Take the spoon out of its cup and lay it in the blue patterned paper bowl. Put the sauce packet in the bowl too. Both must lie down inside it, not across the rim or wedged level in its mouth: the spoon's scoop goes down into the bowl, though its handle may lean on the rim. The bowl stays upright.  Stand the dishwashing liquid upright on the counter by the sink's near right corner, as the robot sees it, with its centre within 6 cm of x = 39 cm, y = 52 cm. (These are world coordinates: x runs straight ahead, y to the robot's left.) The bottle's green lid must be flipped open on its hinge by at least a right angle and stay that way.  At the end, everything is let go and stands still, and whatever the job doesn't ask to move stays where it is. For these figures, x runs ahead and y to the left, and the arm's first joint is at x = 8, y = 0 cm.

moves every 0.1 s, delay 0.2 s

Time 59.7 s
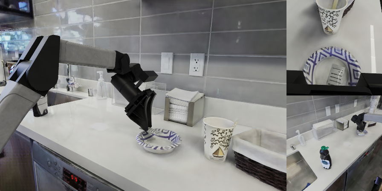C513 R512566391568565467461495408028

R502513514506494500490
R503506513507496498490
R503501512507496498490
R502499510506497499490
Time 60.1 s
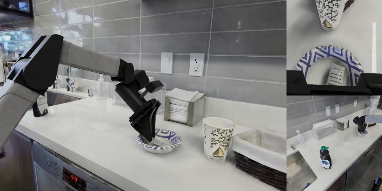C513 R512575390567568470464494407028

R501495509505497499517
R501492509505497499517
R501492508505497499513
R500492507504497499500
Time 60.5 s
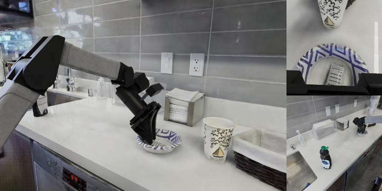C513 R513576391567568471465495407047

R500493506504497499500
R499493506504497500500
R499492505504498500500
R500490504503498499500
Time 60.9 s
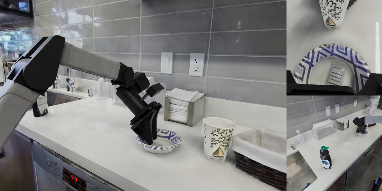C513 R513577392568568472466496406044

R500491503
R500495501
hold
R499504499
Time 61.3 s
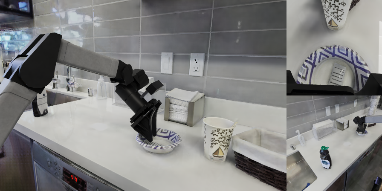C513 R513574393569568476467500406044

R499504499
R499503500
R499502500
R499502500
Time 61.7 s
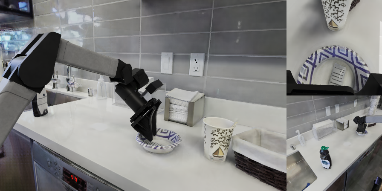C513 R513574393569568476468499405044

R499502500
R499502500
R499502500
R499502500
R500502499
R500502499
R500502499
R498485497
R496467496
R503452489504496496500
R511443483508491492500
R524446468514483485500
R541449461520476479500
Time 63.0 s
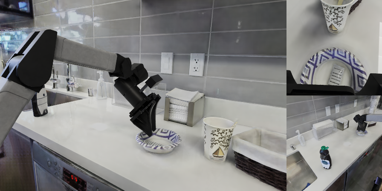C513 R511566392570568479471500404044

R557455459524472474495
R567455469526468470495
R569457482526465468500
R566458488524464468500
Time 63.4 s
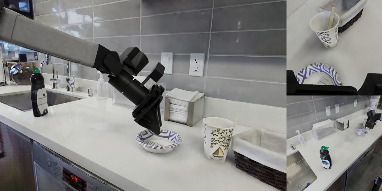C513 R522558372581559503489521403037

R562461490522465468500
R560467490520466470500
R557483489518467473495
R555491487516468476495
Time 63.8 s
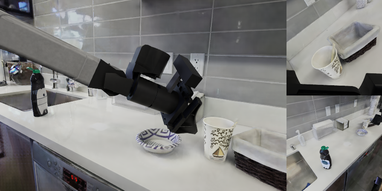C513 R542548363588531537522542412039

R537483495512476480500
R518473503508483483500
R503468509505489487500
R502472511503492490500
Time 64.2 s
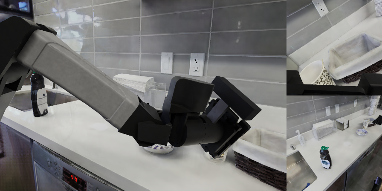C513 R556553356581515556544548424034

R503480507503496493500
R503485505502497495500
R503489503502498496500
R503495501
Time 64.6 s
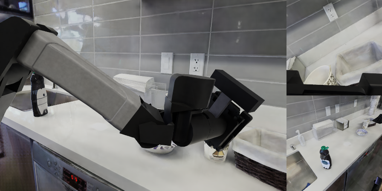C513 R556547358578508562552546428034

R502501500
R502506499
R501507499
R501507499
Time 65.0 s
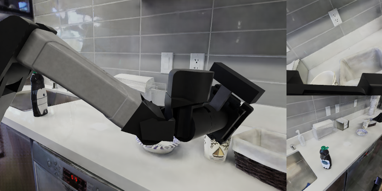C513 R556544359578504563555545429034

R501505499
R501503499
R501502499
R500502499
